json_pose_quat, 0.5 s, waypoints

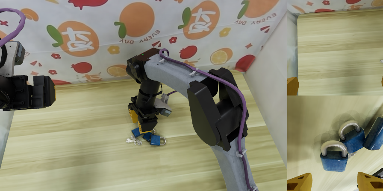R 302 19 43, -41 26 -87, -88 -36 31, 49. L 279 271 310, 50 1 -87, -2 -100 -2, 93. Camera 1 39 695, 54 -6 -84, -11 -99 0
{"right": {"position": [0.302, 0.019, 0.043], "rotation": [0.014, 0.785, -0.566, -0.251], "gripper": 0.049}, "left": {"position": [0.279, 0.271, 0.310], "rotation": [0.007, -0.966, 0.013, -0.258], "gripper": 0.093}}

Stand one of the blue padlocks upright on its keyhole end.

{"right": {"position": [0.295, 0.016, 0.018], "rotation": [0.045, 0.777, -0.569, -0.265], "gripper": 0.048}}
